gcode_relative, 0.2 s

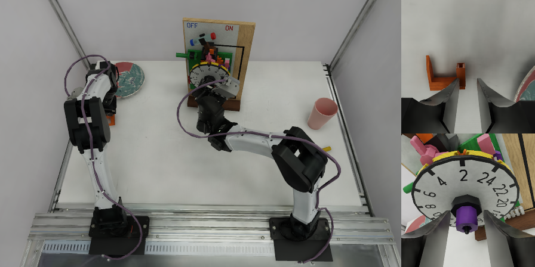R 430 3 251, 99 -14 2, -11 -86 -50, 50. L 462 421 34, 5 50 -86, 98 14 13, 25. Camera -169 18 962, 49 2 -87, 1 -100 -1

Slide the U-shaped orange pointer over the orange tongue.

T1 G91 G1 X0.0 Y0.0 Z0.0 A0.0 B0.0 C0.0 S49.5
T2 G91 G1 X0.6 Y1.1 Z0.5 A0.0 B0.2 C0.0 S27.8
